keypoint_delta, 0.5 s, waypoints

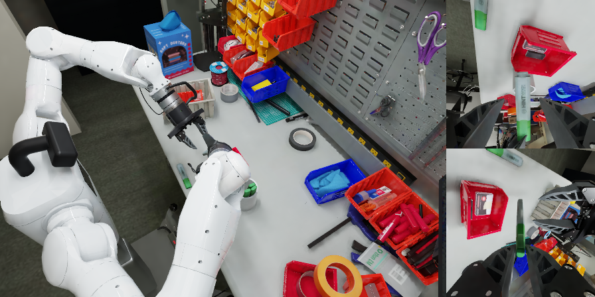R -25 675 538, -5 62 78, -57 -66 49, 11. L -79 711 590, 55 70 -45, 69 -7 72, 46. Camera 902, -1 78 63, 100 1 0

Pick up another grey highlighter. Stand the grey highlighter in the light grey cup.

R527450471568538426583566428 L452575481440554534411555556
